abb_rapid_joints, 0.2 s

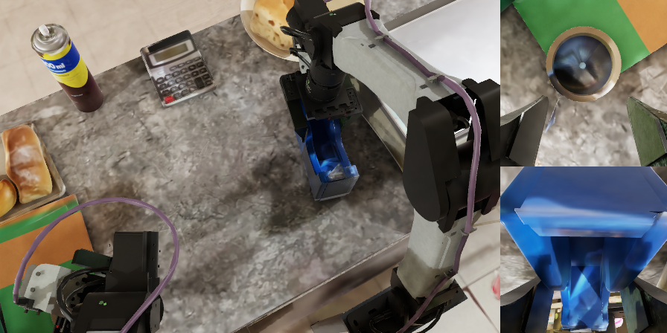R joints -5 111 86 -63 1 9, 333 -253 82, 3 -2 -100, -24 -97 1, 66. L joints -27 74 40 -46 -44 -74, 233 219 79, 44 57 -70, 79 -62 -1, 86. Camera 71 31 825, 32 -17 -93, -47 -88 0
T_ROB_R: MoveAbsJ [-4.6,110.6,85.8,-63.1,0.7,9.4], vmax, fine, tool0;
T_ROB_R: g_MoveTo 66.3;
T_ROB_L: MoveAbsJ [-27.1,73.7,39.8,-45.6,-44.5,-74.1], vmax, fine, tool0;
T_ROB_L: g_MoveTo 86.3;

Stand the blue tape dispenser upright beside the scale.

T_ROB_R: MoveAbsJ [-4.9,112.6,86.6,-63.7,0.4,9.2], vmax, fine, tool0;
T_ROB_R: g_MoveTo 54.8;
T_ROB_L: MoveAbsJ [-26.0,73.3,35.1,-38.6,-43.9,-70.3], vmax, fine, tool0;
T_ROB_L: g_MoveTo 87.0;
